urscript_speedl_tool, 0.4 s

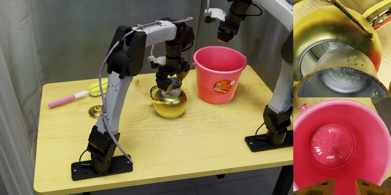R 284 573 1111, -21 93 32, 35 -23 91, 17. L 100 731 1029, 4 100 4, 66 -5 75, 80. Camera 852, 0 61 79, 100 0 0

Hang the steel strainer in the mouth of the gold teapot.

speedl(in_tool([0.000, 0.000, 0.000, 0.00, 0.00, 0.00]), a=5) # right
rq_move(206) # right
speedl(in_tool([0.000, -0.002, 0.007, 0.02, 0.01, 0.02]), a=5) # left
rq_move(5) # left
